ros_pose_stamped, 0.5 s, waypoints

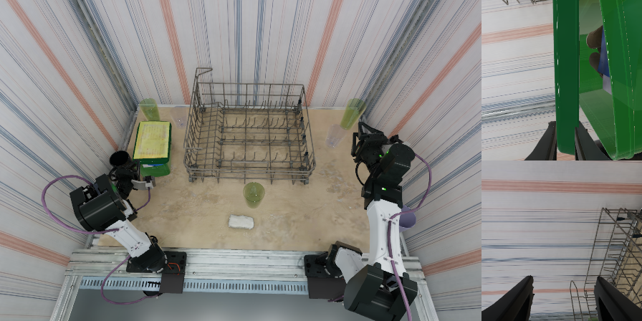R 348 -346 335, 99 14 -8, -7 -3 -100, 45. L 338 422 127, 98 -15 -10, -8 12 -99, 13. Camera -165 10 952, 54 1 -84, 2 -100 0
right_pose: {position: {x: 0.3477, y: -0.3461, z: 0.3346}, orientation: {x: -0.561, y: 0.473, z: -0.451, w: 0.509}}
right_gripper: {position: 0.0447}
left_pose: {position: {x: 0.3381, y: 0.4223, z: 0.1270}, orientation: {x: -0.450, y: 0.590, z: -0.485, w: 0.463}}
left_gripper: {position: 0.0129}

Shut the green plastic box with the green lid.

right_pose: {position: {x: 0.3477, y: -0.3461, z: 0.3347}, orientation: {x: -0.561, y: 0.473, z: -0.451, w: 0.508}}
right_gripper: {position: 0.0452}
left_pose: {position: {x: 0.3329, y: 0.4256, z: 0.1201}, orientation: {x: -0.433, y: 0.589, z: -0.488, w: 0.477}}
left_gripper: {position: 0.0000}
